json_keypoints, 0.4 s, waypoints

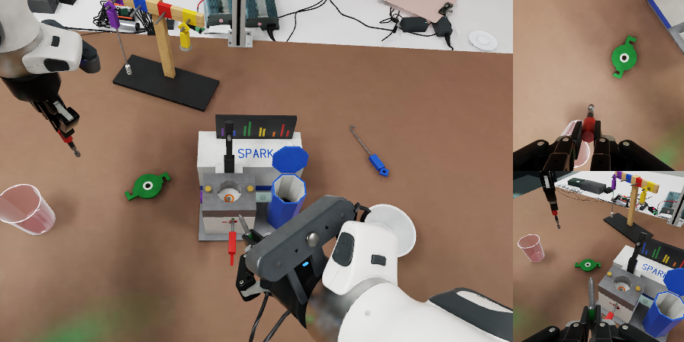R 184 -22 339, 60 45 -67, 60 -80 0, 10. L 413 329 272, -1 3 -100, -60 -80 -1, 18. Camera 12 5 848, 49 -5 -87, 1 -100 7
{"right": {"points": [112.5, -75.6, 419.4, 175.0, -10.1, 339.3, 192.9, -33.9, 339.3]}, "left": {"points": [414.5, 326.0, 391.9, 401.8, 314.0, 271.7, 424.3, 344.0, 272.1]}}

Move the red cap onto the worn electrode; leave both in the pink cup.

{"right": {"points": [112.4, -75.4, 419.3, 177.8, -13.7, 339.2, 189.9, -29.7, 339.3]}, "left": {"points": [342.6, 461.4, 344.3, 339.4, 453.3, 224.2, 349.9, 470.5, 224.4]}}
